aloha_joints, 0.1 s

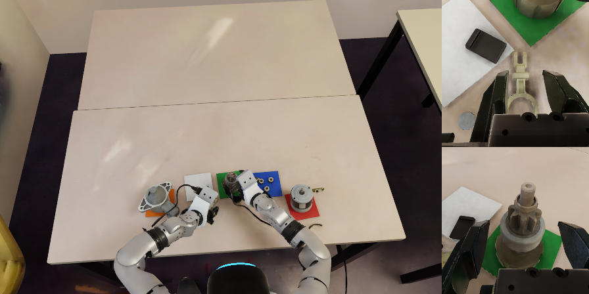R joints -50 -31 51 20 54 14 -5, 419 -18 63, 76 54 -36, 58 -81 0, 71. L joints -64 53 -77 -2 -91 24 19, 346 57 19, 54 -38 -75, -56 -83 2, 35. Camera -18 41 1085, 48 -2 -88, -5 -100 0
[-1.113, 0.918, -1.347, -0.035, -1.585, 0.416, 0.337, 0.43, -0.881, -0.549, 0.883, 0.354, 0.941, 0.238, -0.079, 0.87]

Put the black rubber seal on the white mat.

[-1.108, 0.901, -1.356, -0.006, -1.573, 0.412, 0.335, 0.41, -0.787, -0.713, 0.845, 0.080, 1.017, 0.304, -0.152, 0.87]
